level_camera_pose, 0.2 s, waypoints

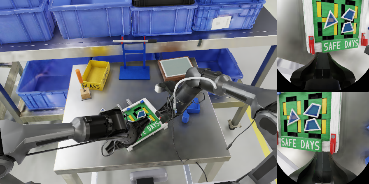R 84 670 460, -37 93 -1, 77 32 55, 0. L -26 670 384, 18 92 36, 80 -35 50, 0. Camera 736, -1 75 67, 100 2 0
R521668365463593499577532555000 L493667346518592536580465550000

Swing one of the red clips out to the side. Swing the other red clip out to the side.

R523671366463593499577532555000 L492671344517592535580466549000
